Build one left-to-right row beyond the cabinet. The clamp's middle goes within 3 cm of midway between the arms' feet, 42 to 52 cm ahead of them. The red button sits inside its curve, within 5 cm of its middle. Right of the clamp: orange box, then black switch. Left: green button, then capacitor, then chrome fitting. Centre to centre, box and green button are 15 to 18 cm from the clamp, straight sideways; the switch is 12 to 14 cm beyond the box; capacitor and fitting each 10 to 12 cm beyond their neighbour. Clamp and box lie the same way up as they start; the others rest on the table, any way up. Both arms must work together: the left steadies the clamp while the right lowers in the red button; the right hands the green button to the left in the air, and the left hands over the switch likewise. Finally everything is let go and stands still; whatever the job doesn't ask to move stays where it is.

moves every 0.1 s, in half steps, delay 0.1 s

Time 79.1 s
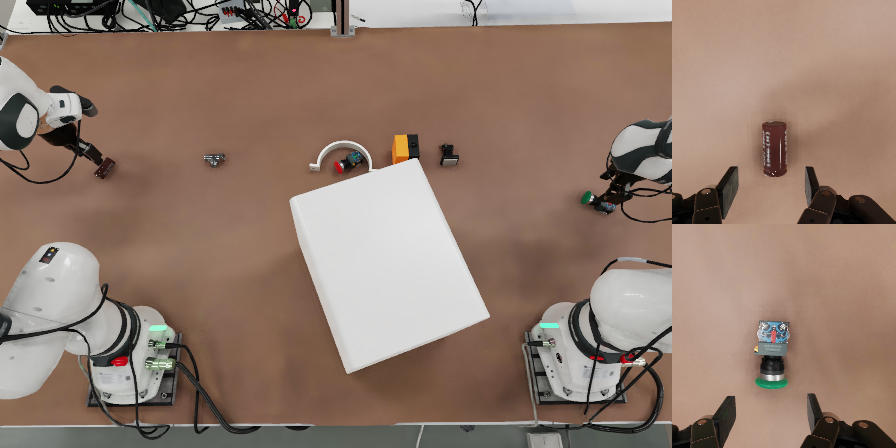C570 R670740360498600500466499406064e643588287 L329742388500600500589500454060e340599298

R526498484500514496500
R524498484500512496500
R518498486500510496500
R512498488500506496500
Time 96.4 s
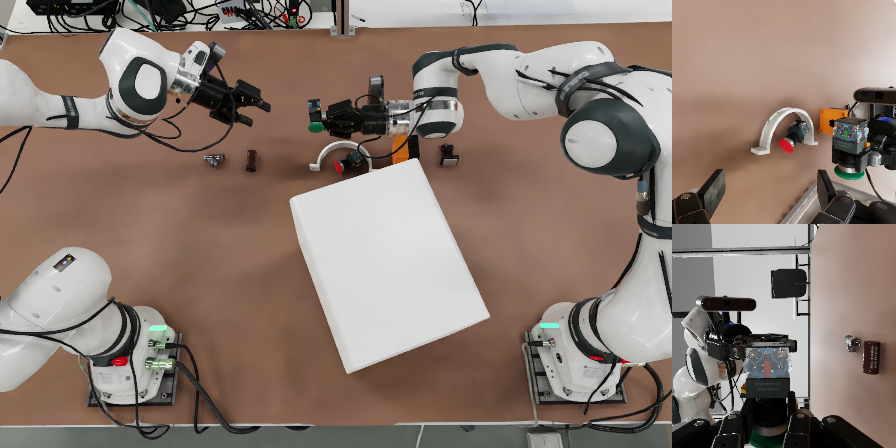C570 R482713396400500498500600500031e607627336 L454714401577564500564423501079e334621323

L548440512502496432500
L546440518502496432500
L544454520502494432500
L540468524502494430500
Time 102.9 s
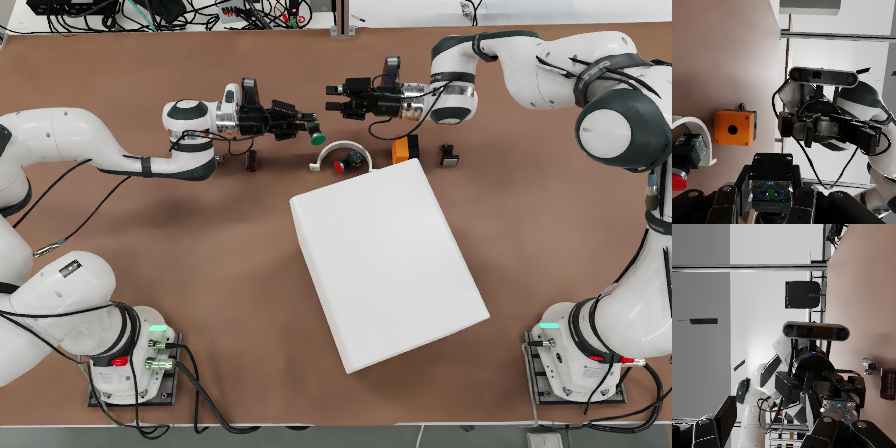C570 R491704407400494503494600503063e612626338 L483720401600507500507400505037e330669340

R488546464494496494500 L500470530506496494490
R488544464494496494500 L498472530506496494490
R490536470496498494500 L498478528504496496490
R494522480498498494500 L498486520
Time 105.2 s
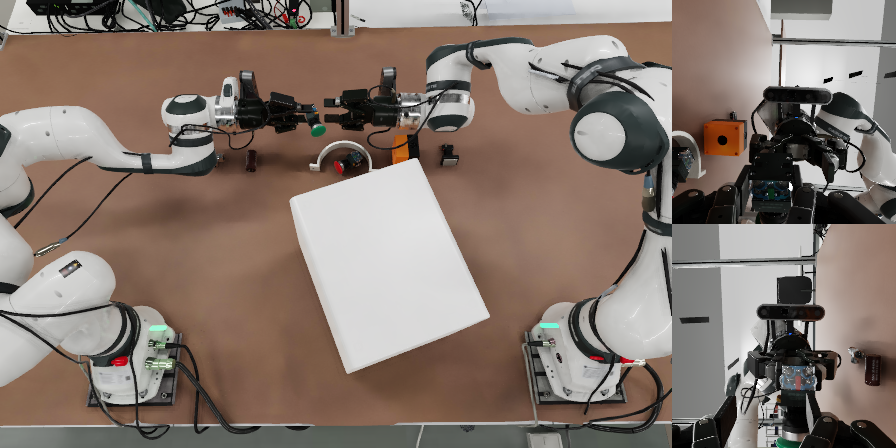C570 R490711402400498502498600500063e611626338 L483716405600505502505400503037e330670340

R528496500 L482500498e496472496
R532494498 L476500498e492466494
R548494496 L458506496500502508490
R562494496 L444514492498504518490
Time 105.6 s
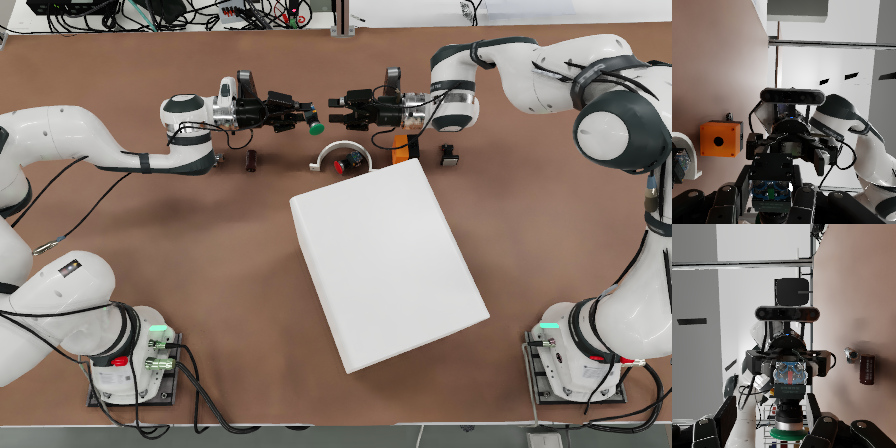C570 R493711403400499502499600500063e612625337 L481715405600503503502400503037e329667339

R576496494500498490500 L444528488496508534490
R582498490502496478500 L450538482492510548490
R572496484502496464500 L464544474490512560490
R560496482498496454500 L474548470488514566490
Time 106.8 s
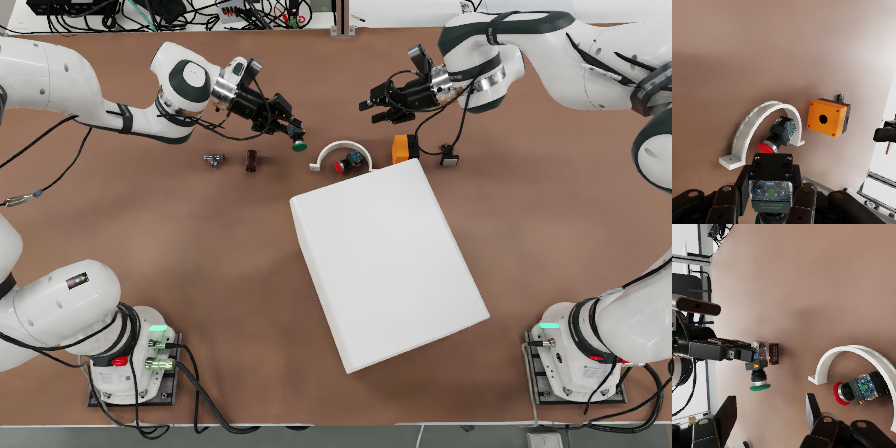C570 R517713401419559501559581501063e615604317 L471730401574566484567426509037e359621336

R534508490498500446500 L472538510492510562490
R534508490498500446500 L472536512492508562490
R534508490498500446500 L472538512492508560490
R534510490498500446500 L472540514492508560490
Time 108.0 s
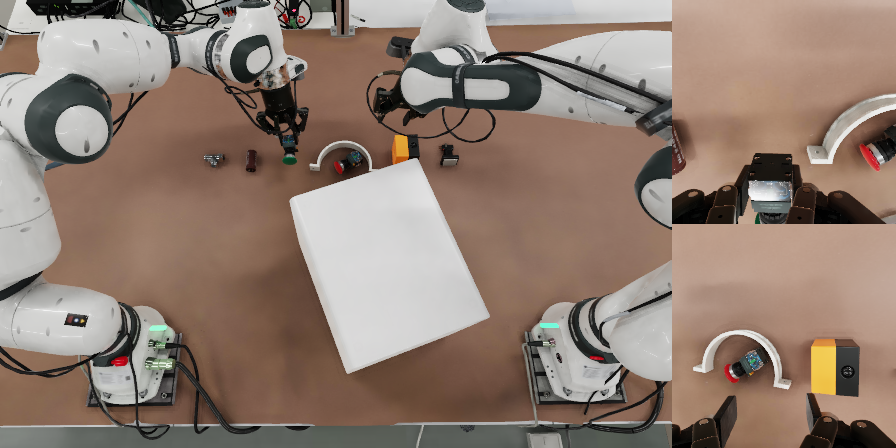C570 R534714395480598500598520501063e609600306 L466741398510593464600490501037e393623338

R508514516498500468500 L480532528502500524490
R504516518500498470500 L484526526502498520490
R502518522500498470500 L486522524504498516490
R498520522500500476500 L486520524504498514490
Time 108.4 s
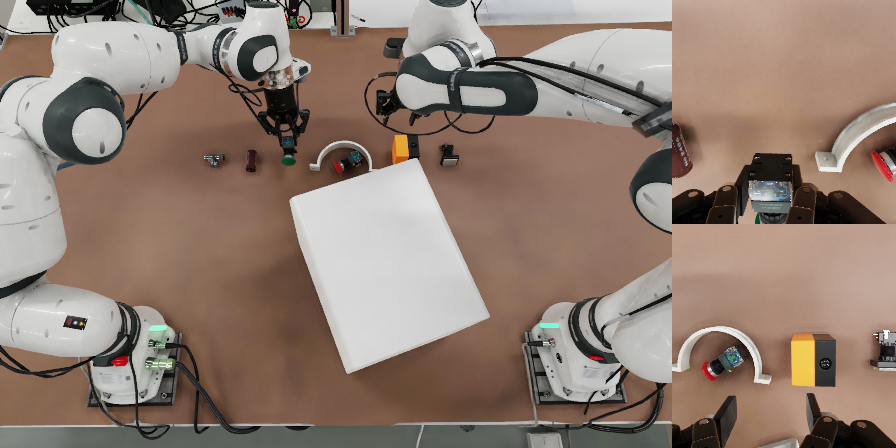C570 R536713394493600499600507501063e608600306 L465743398505592462600495500037e395627339

R494520524500500484500 L484520522506498512490
R492518524502500488500 L482520522506498512490
R494516524502500490500 L488518518504498510490
R494514522502500490500 L494512510502498506490
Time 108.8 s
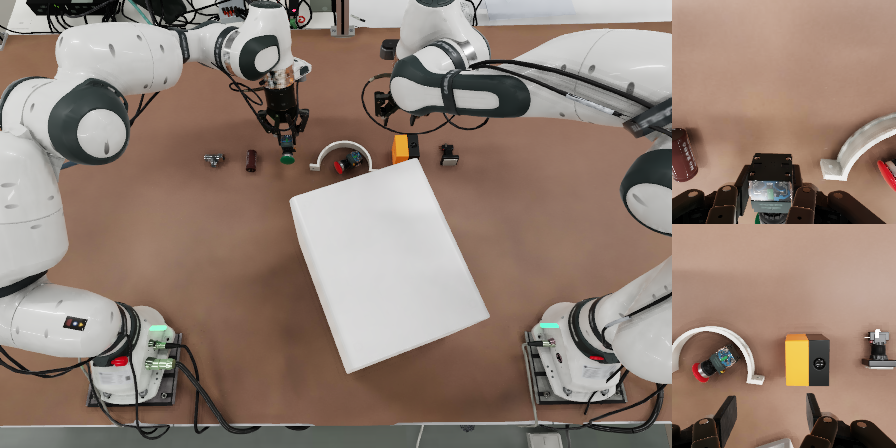C570 R537714394496600499600504501063e606601307 L463744400501593464600499501037e396628340

R494514522502500490500 L500506506
R490512520502500494500
R488508518
R490500514 L498496500
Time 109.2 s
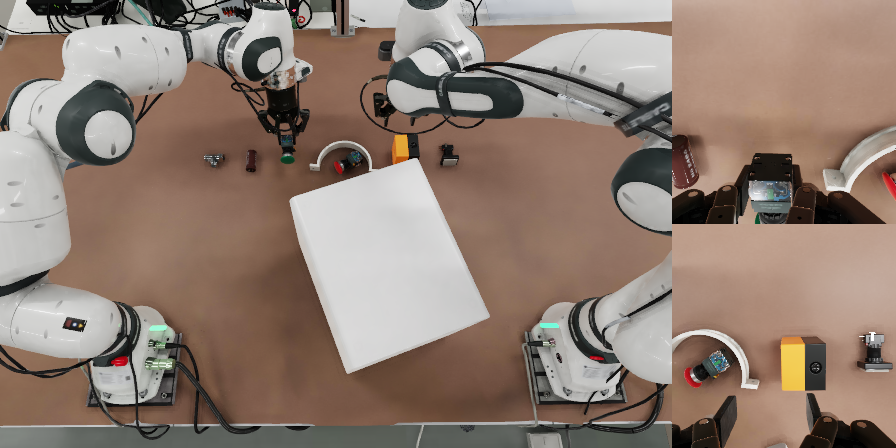C570 R536716396500600500600500501063e605603308 L463746401500593464600500501037e397629340

R496494508 L498498498
R500492502 L498498498
R502492498 L498498498
R504496496 L498498498
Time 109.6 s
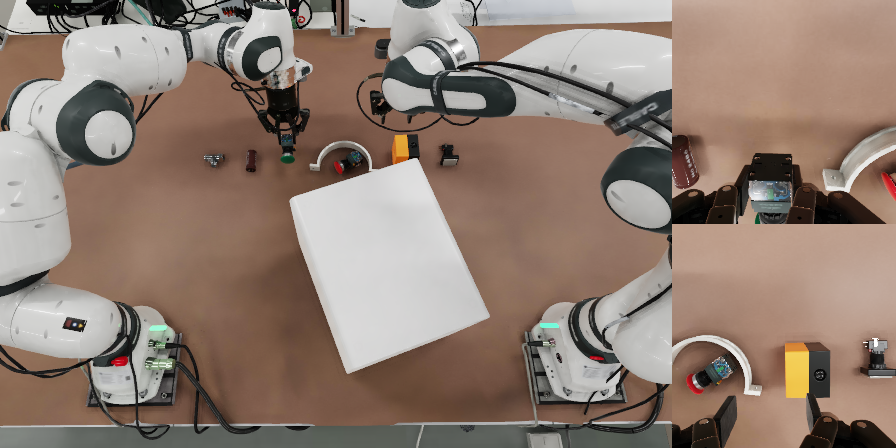C570 R535716398500600500600500501063e603604310 L463745401500593464600500501037e397630340

R504496494 L498498498
R504496494 L498498498
R504498494 L498498498
R504498494 L498498498
R504498494 L498498498
R504498494 L498498498
R504498494 L498498498
R504498494 L498518498
R504498494 L498540498
R502500496 L498552498
L502564498
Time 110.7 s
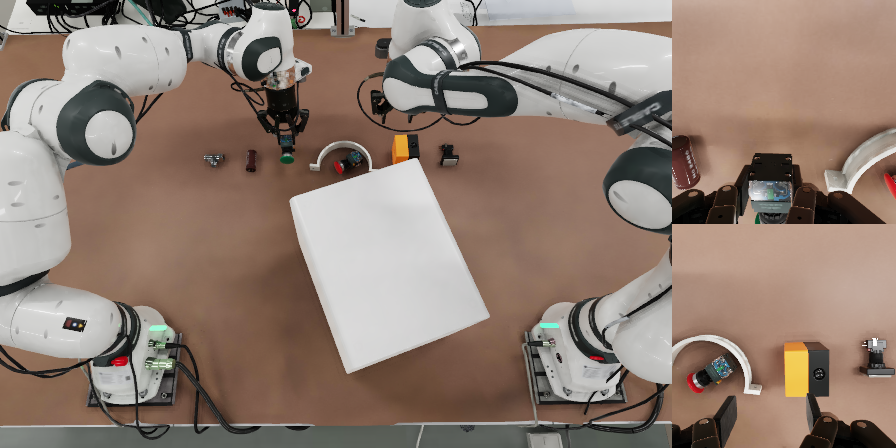C570 R536716397500600500600500501063e604604309 L462747401500593463600501502037e397630341

L506560500
L508552502
L508538504
L508530506
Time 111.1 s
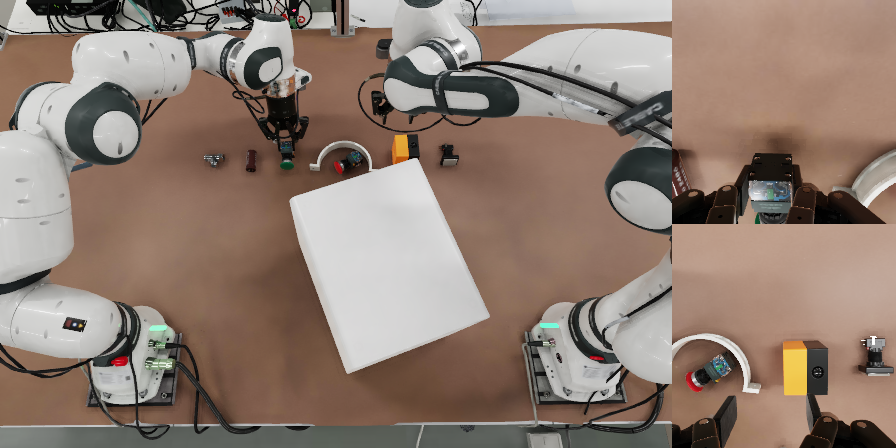C570 R536716397500600500600500501063e604603309 L462754400500593462600501502037e397633342

L508520506
L508518508
L508516506
L510514506
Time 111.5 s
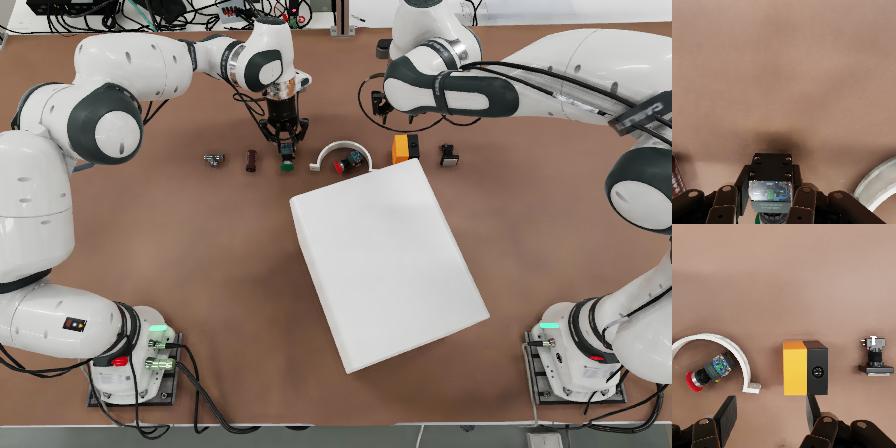C570 R536716397500600500600500501063e604603309 L462755400500593463600501502037e397634342

L510514506
L510514506
L508514504502502500529
L504512504502502500529
L502506504502502500529
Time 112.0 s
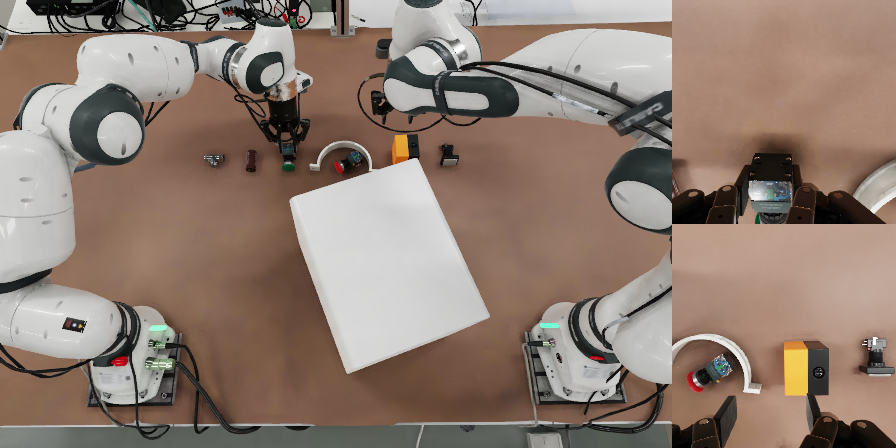C570 R536716397500600500600500501063e604603309 L463757400500593464600501501043e398634343

L502500504500500498523
L500498504500500500509
L500498504
hold
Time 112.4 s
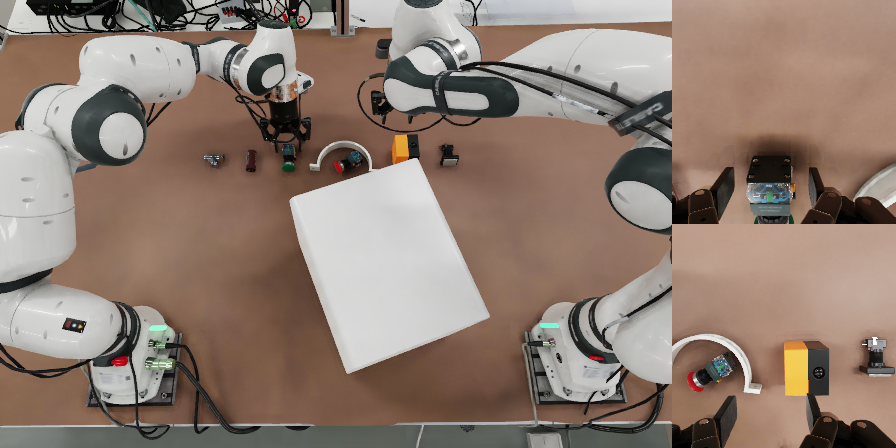C570 R536716397500600500600500501063e604603309 L463757401500593464600501501066e398635343

hold
L500496500
L500494498
L500484498
L500474496
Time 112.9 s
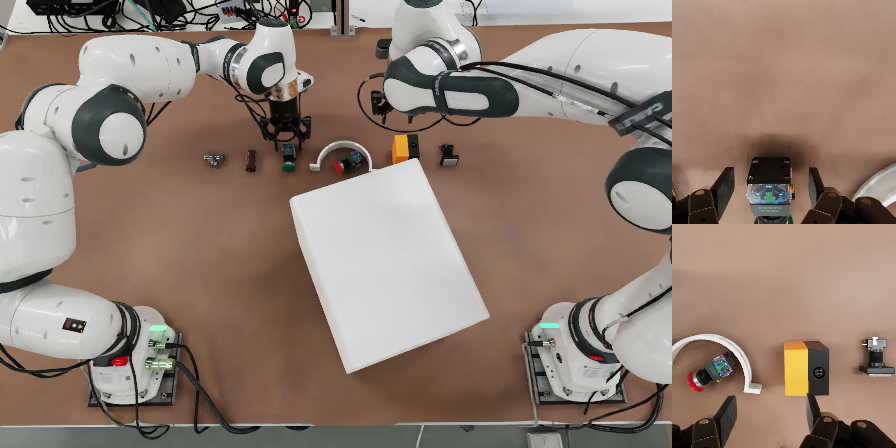C570 R536716397500600500600500501063e604603309 L463756402500594465600500501066e398635343

L498462494
L498452492
L498432490
L498416488
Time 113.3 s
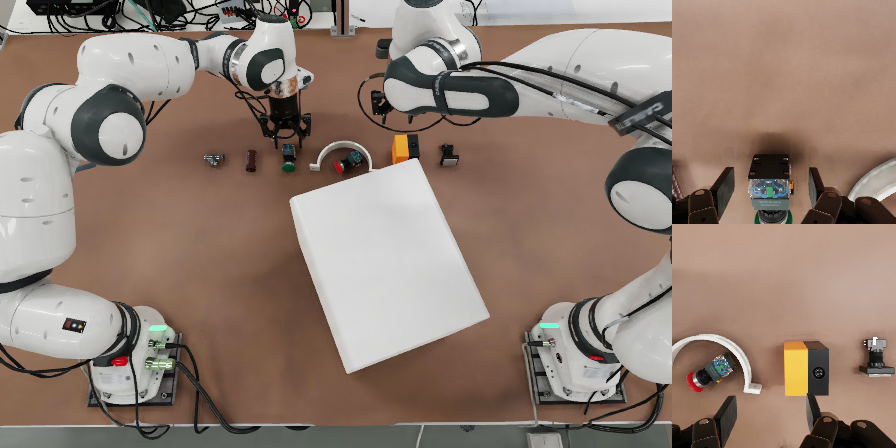C570 R536716397500600500600500501063e604603309 L463753403500594465600501501066e398633342

L498390486
L496368484
L496384482
L496408482496496496500
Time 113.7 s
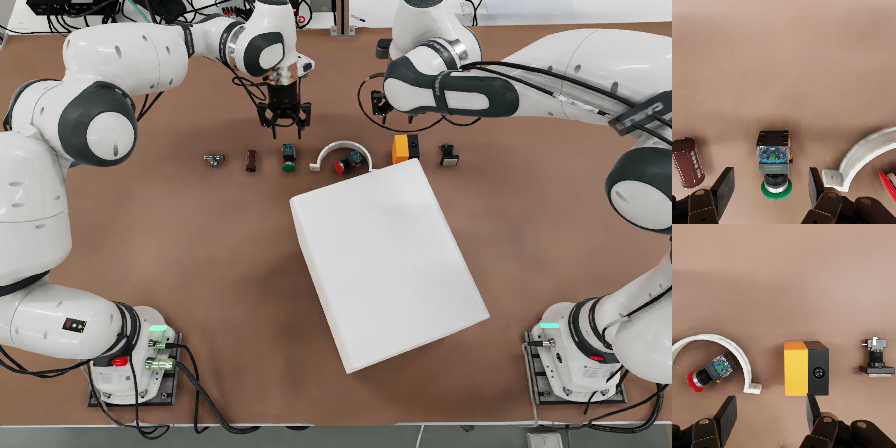C570 R536716397500600500600500501063e604603309 L463739404498594466600502499066e398628339

L496446480494496496500
L498474478494494496500
L498490476492496496500
L500492474492496496500
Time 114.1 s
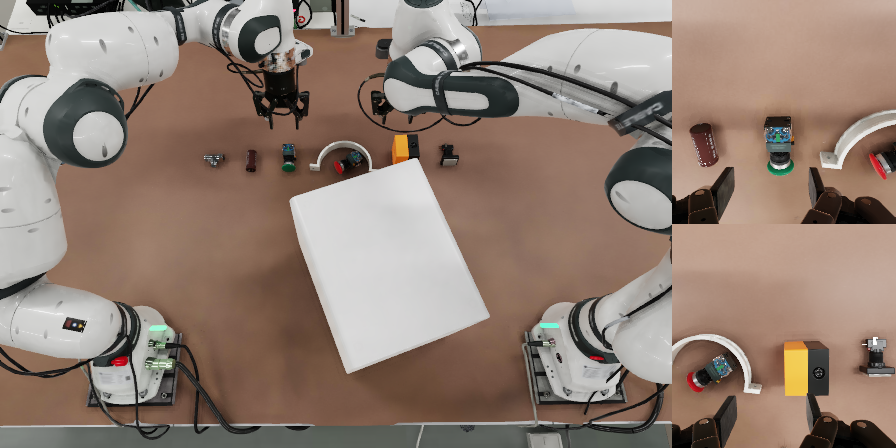C570 R536716397500600500600500501063e604603309 L463733404498594467600502499066e397625337

L500492474492496496500
L502492476492496496500
L500494480494496496500
L498494486
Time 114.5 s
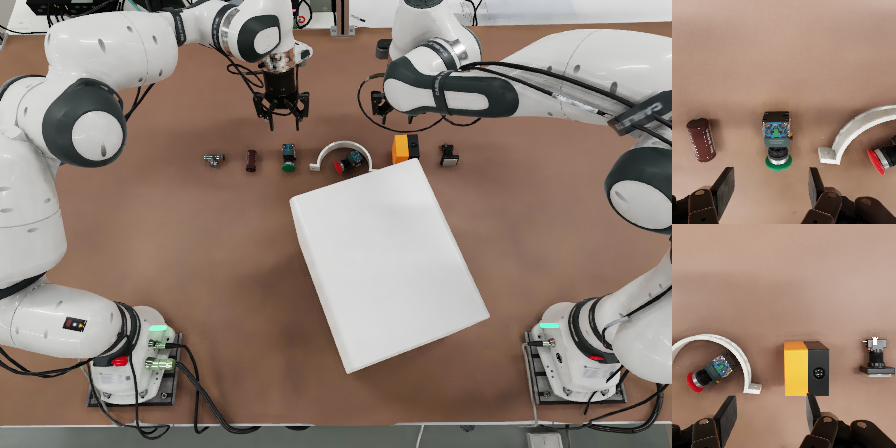C570 R536716397500600500600500501063e604603309 L463732402500593464600501500066e396625338

L496494490
L496494494
L498494496
L500494498
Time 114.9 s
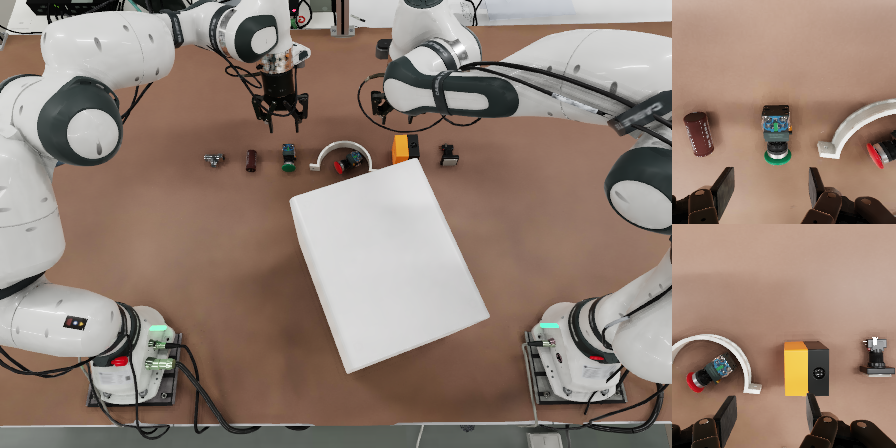C570 R536716397500600500600500501063e604603309 L463732401500593463600500501066e395624337

hold
hold
L502504504
L502506504
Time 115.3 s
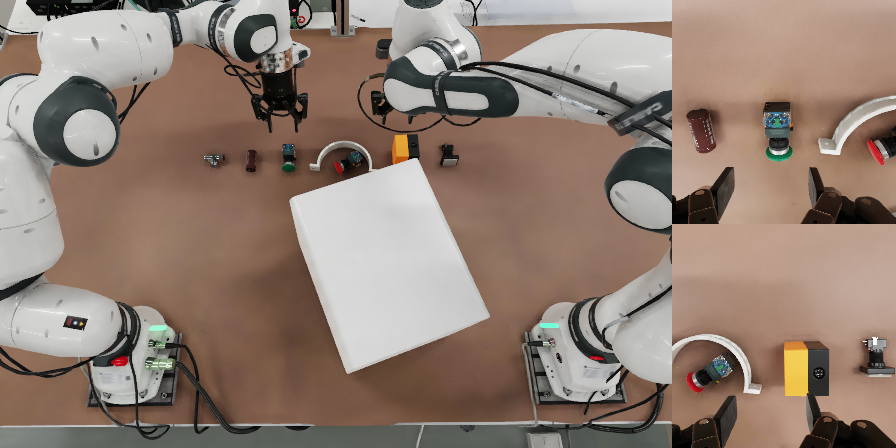C570 R536716397500600500600500501063e604603309 L463731401500593463600500501066e395623337

L502506504
L502504504
L500504504
L500502504
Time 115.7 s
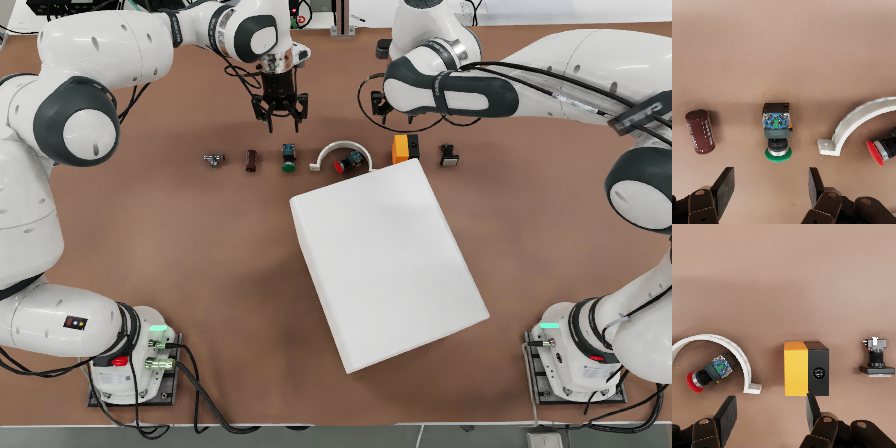C570 R536716397500600500600500501063e604603309 L463731401500593464600500501066e395623337

L500502504
hold
hold
hold
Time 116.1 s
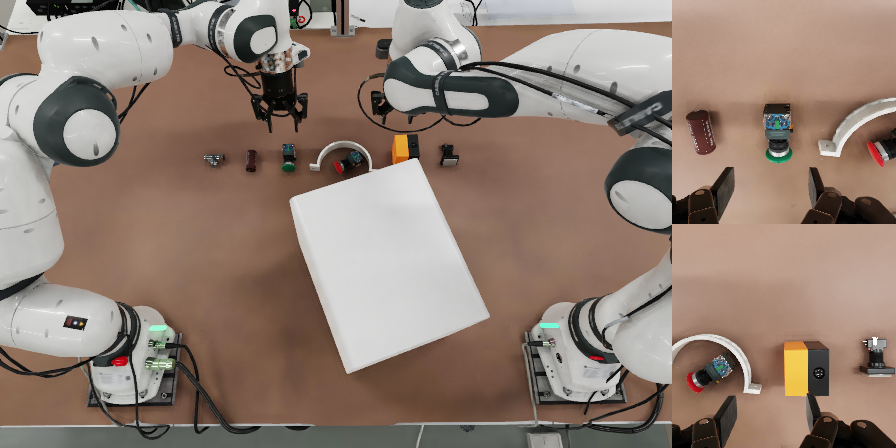C570 R536716397500600500600500501063e604603309 L463731401500593464600500501066e395623337

hold
hold
hold
hold
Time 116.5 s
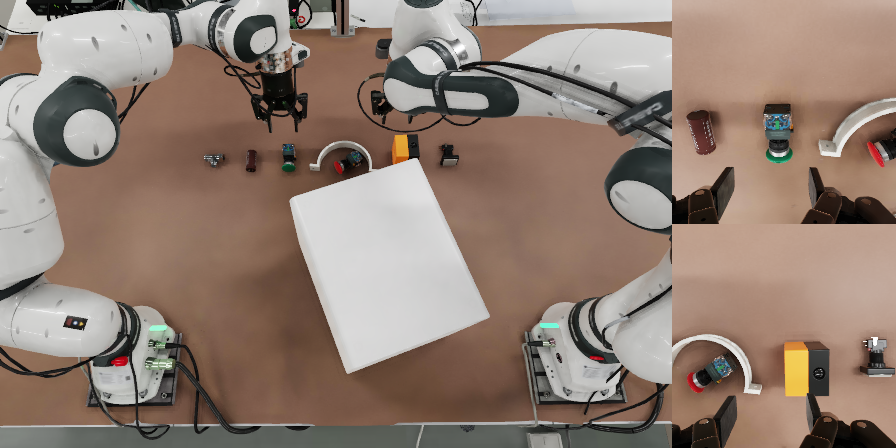C570 R536716397499600500600501501063e604603309 L463731401500593464600500501066e395623337

hold
hold
hold
hold
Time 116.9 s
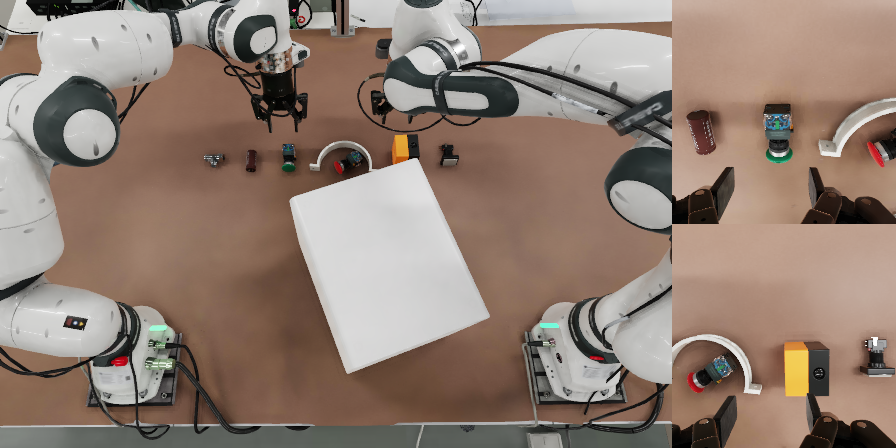C570 R536716397499600500600501501063e604603309 L463731401500593464600500501066e395623337

done
